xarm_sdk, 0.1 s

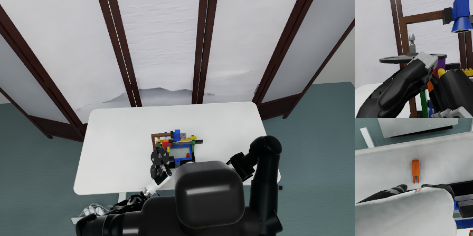R 296 -46 73, 21 -1 -98, 14 99 2, 24, tips -18 140 185, -13 180 189, -25 143 149, -46 148 144, -68 151 138. L 346 121 178, 93 14 34, 20 -97 -13, 15, tips 45 121 189, 45 179 194, 49 130 149, 69 134 140, 89 138 129. Camera -104 41 1182, 57 -2 -82, -4 -100 -1
right.set_servo_cartesian([295.5, -45.5, 73.0, 179.1, 12.4, 172.0])
right.set_gripper_position(216)
right.move_thumb(-18.1, 140.5, 185.1)
right.move_index(-13.5, 180.2, 188.6)
right.move_middle(-25.0, 142.7, 149.1)
right.move_ring(-46.4, 147.7, 143.6)
right.move_little(-67.7, 150.6, 138.1)
left.set_servo_cartesian([346.3, 120.7, 178.0, -21.2, -68.9, -148.7])
left.set_gripper_position(135)
left.move_thumb(44.8, 121.2, 188.6)
left.move_index(45.4, 178.7, 194.4)
left.move_middle(49.4, 130.2, 148.5)
left.move_ring(69.3, 134.3, 140.1)
left.move_little(89.4, 137.9, 129.4)

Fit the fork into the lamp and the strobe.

right.set_servo_cartesian([290.4, -45.8, 59.8, 180.0, 12.8, 173.0])
right.set_gripper_position(280)
right.move_thumb(-18.1, 140.6, 185.0)
right.move_index(-13.5, 180.0, 188.5)
left.set_servo_cartesian([346.3, 121.0, 178.1, -21.2, -68.9, -148.7])
left.set_gripper_position(0)
left.move_thumb(44.7, 121.0, 188.6)
left.move_middle(49.3, 130.2, 148.4)
